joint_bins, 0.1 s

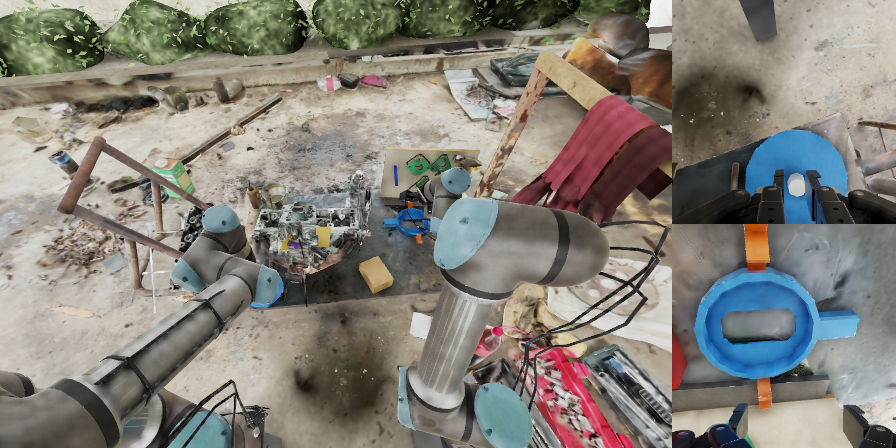R joints 72 -67 110 -164 -74 -6, 699 -316 120, 55 11 -83, 7 98 18, 79. L joints 65 -96 128 -122 -90 -5, 406 263 119, 0 0 -100, 34 94 0, 20. Camera -43 26 924, 63 -4 -77, -8 -100 -2

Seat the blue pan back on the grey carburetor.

131 130 122 146 122 109 228 128 128 128 128 128 128 59
